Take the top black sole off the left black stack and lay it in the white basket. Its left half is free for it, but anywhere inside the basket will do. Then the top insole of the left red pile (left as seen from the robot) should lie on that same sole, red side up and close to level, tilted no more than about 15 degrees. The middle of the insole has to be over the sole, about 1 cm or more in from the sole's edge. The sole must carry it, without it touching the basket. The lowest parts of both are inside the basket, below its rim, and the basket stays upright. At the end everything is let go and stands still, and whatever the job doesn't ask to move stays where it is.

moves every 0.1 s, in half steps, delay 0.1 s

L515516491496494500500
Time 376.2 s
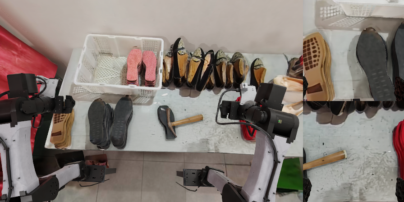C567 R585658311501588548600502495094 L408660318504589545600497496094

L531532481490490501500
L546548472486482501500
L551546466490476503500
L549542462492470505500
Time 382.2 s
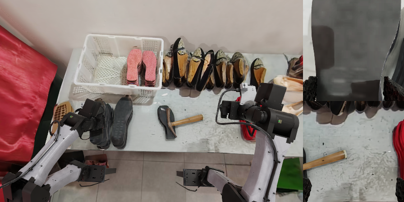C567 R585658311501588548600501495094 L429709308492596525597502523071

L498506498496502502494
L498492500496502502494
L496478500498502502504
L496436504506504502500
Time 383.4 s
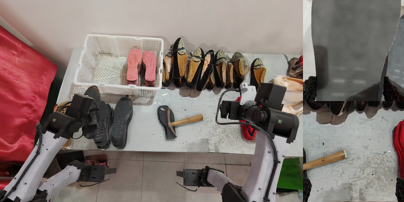C567 R585658311501588548600501495094 L429685312492590542598500518071

L498460500512502501500
L498462502512502501500
L498462502512502501500
L498462502512502499500
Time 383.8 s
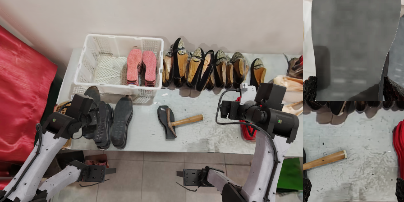C567 R585658311501588548600501495094 L429685311491590542598501518071

L498460502512502499500
L498462502512502499500
L498462502512502499500
L498462502512502499500
L498462502512502499500
L498462502512502499500
L498466502512502499500
L498478502508500499500
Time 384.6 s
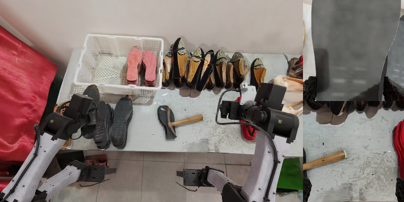C567 R585658311501588548600501495094 L429681312492589546599500517071

L498494500
hold
hold
L498500526500506502500
L496498548500510502500
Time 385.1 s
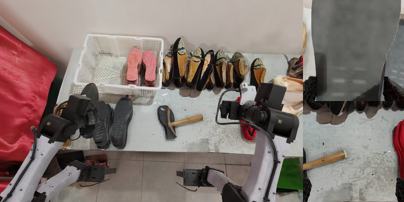C567 R585658311501588548600501495094 L429680312492588547599500516071

L496496579502516500500
L498500598502520498500
L505500610504526494500
L513500583505524492500
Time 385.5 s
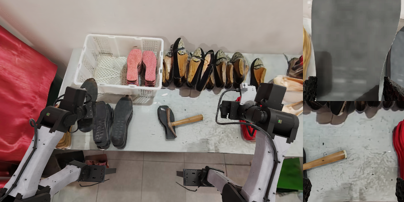C567 R585658311501588548600501495094 L425679320491588546599504512071

L515496585507524491500
L513496589507526491500
L509496610507526491500
L509500588507522491500
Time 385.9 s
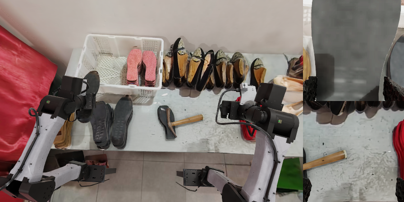C567 R585658311501588548600501495094 L424678333496588547600504502071

L511502585507524491500
L511498589507524489500
L509496610507526489500
L509502588507520491500
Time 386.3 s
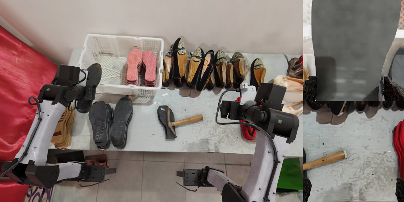C567 R585658311501588548600501495094 L424678345501588548600503493071

L513506585505522492500
L517504587505524490500
L515500607507526489500
L512510575503520490500
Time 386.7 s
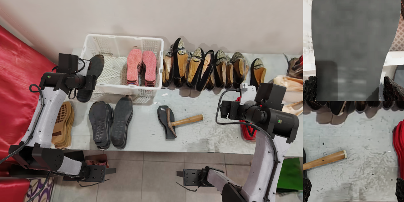C567 R585658311501588548600501495094 L424676355505586551599504485071

L520516571501522490500
L528514576501524490500
L534510596503526488500
L528518570499520488500
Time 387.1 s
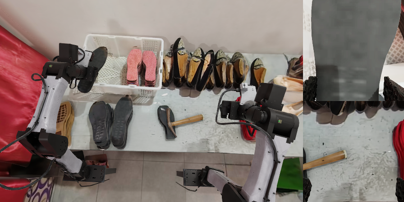C567 R585658311501588548600501495094 L426675367509584553597504476071

L529530562495520490500
L531532564493522491500
L537532583497526490500
L536562575493522491500
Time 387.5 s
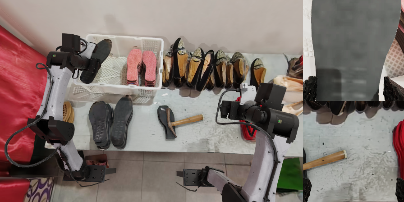C567 R585658311501588548600501495094 L428674379514583554595505469071

L535594555487520491500
L531610542483516491500
L527616536483512491500
L525612532487510493500
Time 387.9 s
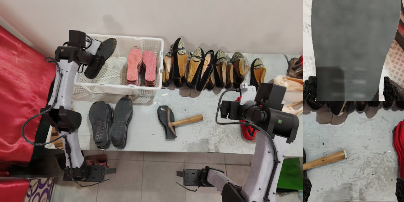C567 R585658311501588548600501495094 L430683388516585550593504463071

L524612528489508493500
L524590526493508493500
L524602524491506493500
L522612522492506495500
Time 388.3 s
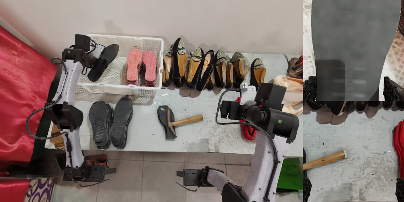C567 R585658311501588548600501495094 L431694390516587546592503462071

L522632518488506495500
L519614515490504495500
L517612517494504494500
L515604515496504496500
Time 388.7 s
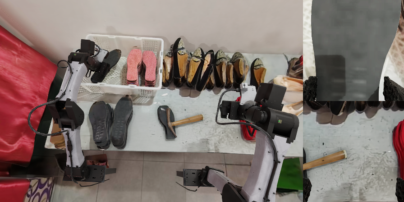C567 R585658311501588548600501495094 L432705390517589542592501461071

L513600515
L513592513
L513590513
L513576511498502496500
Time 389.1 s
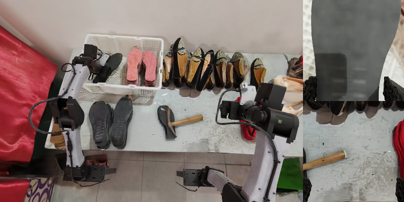C567 R585658311501588548600501495094 L432715390516590541592502460071

L513568509498502494500
L513568507496502494500
L512574503494502494500
L512576501494502494500
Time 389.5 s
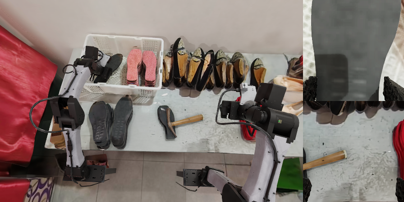C567 R585658311501588548600501495094 L432716392516589542592502460071

L512580499494502494500
L512574497494502494500
L512570499494502494500
L512566501494502494500
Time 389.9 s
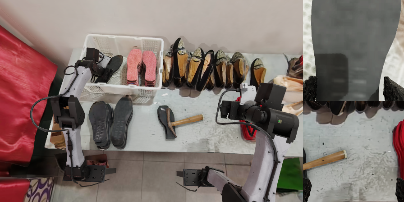C567 R585658311501588548600501495094 L432719391516589542592502460071

L510564501494502494500
L512564499494502494500
L512560497494502494500
L510558497494502494500
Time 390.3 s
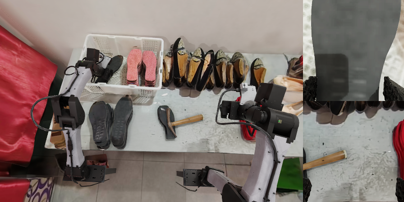C567 R585658311501588548600501495094 L432720392516589542592502460071

L510558495492502495500
L512556495494502494500
L510556495494502494500
L510556495494502494500
L510554497494502494500
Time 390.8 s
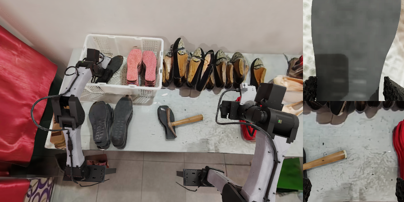C567 R585658311501588548600501495094 L432721392516589542592502460071

L510552497494502494500
L510552497494502494500
L510552497494502494500
L510552497494502494500
L510552497494502494500
L510548495494502494500
L509536493494502494500
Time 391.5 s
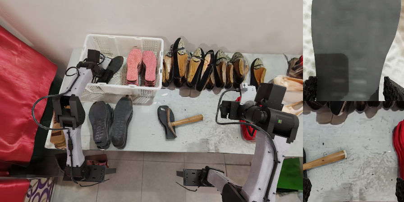C567 R585658311501588548600501495094 L432726392516590541592502460071

L510514497498502494500
L510500499
L510500499
L510500499
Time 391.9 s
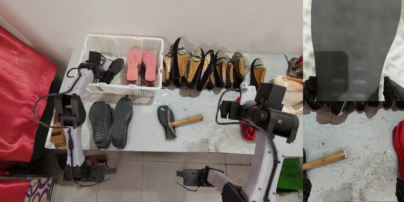C567 R585658311501588548600501495094 L432728392516590540592501460071

L510500497
L510500497
L510500497
L510500497
L510500497
L510500497
L508500499
L508500499
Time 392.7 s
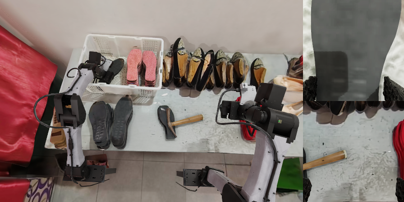C567 R585658311501588548600501495094 L433728392517590540592501460071

L506500500
L506500500
L506500500
L506500500
L506500500
L504500500
L504500500
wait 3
R520512500 L502500500498500500523
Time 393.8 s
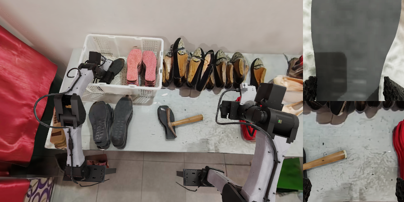C567 R585658311501588548600501495094 L433728392518590540591500460071

R540526501498498500500 L502500500498500500523
R562540503498494500500 L498500500500500502515
R567544511500488502500 L494500500
R562544519502484502500 L492502501
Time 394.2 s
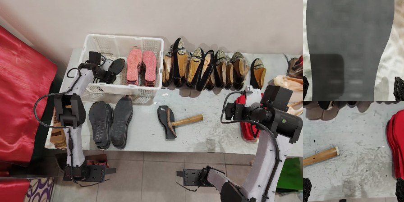C567 R594663309504590544600500491094 L435727392521589540591497458093

R560546523504482502493 L490490499498498506500
R562546523504480502493 L490476499498498506500
R562542523506482502500 L490466499498498506500
R564544523506482502500 L490440497498496506500
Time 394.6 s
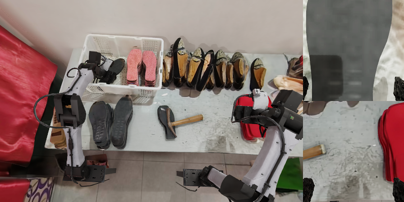C567 R604669309502590543600501494088 L435726392522589540591497458093

R564546523504482504500 L489420493497496508500
R564546521504482504500 L489412487495496508500
R566546521504482504494 L488406479495496508500
R566544521506484502494 L487414469493496507500
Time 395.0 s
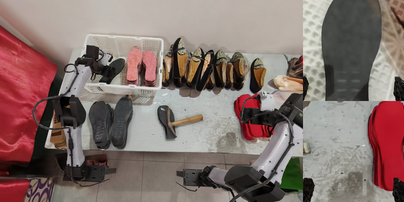C567 R618678310499592540600502498085 L435713395522587544591498458093

R564540521506484502500 L485422461491496507500
R564542521508484501500 L484412455493496507500
R566544523508486501500 L484402451496496506500
R566540525510486499500 L482400447500496504500
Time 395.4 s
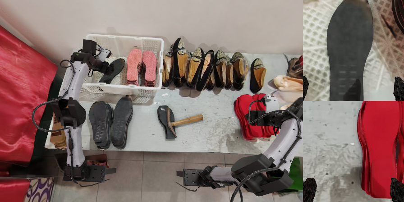C567 R628688310496592538600503501083 L435705392522588541591497458093

R558544527510488499500 L479386443504496504500
R548540528512490497500 L478374446510496503500
R540536529512492497500 L478384448510496503500
R532534524512492499500 L476408450508496503500
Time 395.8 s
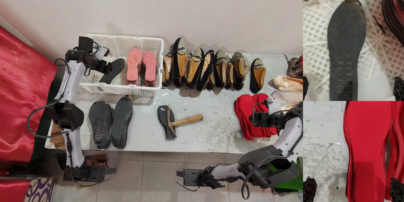C567 R637695312497592538600501504083 L435693387524587544590497457093

R520534519508494503500 L476436456502496504500
R513536515506494506500 L477448460500496504500
R505534512505496508500 L477448466502494504500
R503532512505496508500 L475444464504494506500
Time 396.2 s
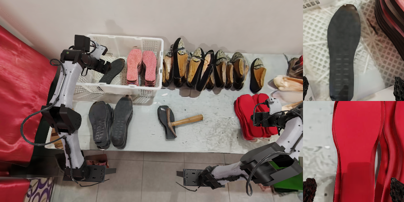C567 R641698313498592540600499506083 L436689385525586544590496456093

R501530510505496508500 L473438464504494506500
R501528508505496508500 L473436466506494506500
R499526508505496508500 L474440470506494506500
R498528506505498510500 L474442470506494506500
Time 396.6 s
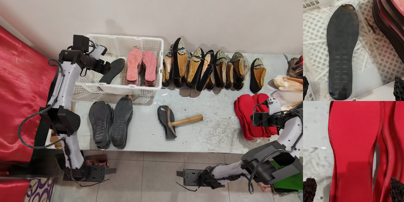C567 R642700314499592540600499506083 L436687383525586545590496456093

R499528508505498510500 L471444468504494506500
R496526506505498510500 L472450470504494506500
R494522506505496510500 L472456472502494506500
R492518505505496510500 L472458474502494506500
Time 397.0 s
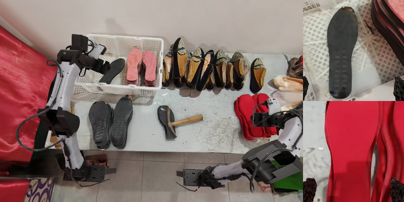C567 R643702314499592540600499506083 L436685382526585546590496456093

R492516505505496510500 L472460474502494506500
R492516505505498510500 L472460476502494506500
R491516507505498510500 L472460476502492506500
R491516507505498510500 L470460476502492506500
R490516505503498510500 L470458476502492506500
